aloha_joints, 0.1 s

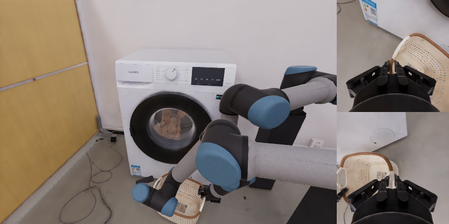R joints -148 1 94 -191 -113 137, 411 50 151, 28 -28 -92, -91 22 -35, 12. L joints -194 10 52 -160 -121 50, 702 78 147, -3 -53 -85, -91 -34 24, 16. Camera 528 641 1018, 13 -87 -48, -99 -15 0
[-3.386, 0.178, 0.916, -2.787, -2.113, 0.869, 0.18, -2.581, 0.022, 1.646, -3.342, -1.968, 2.385, 0.14]

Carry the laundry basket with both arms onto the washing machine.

[-3.372, 0.090, 1.023, -2.798, -2.114, 0.885, 0.00, -2.563, -0.059, 1.707, -3.316, -1.970, 2.405, 0.00]
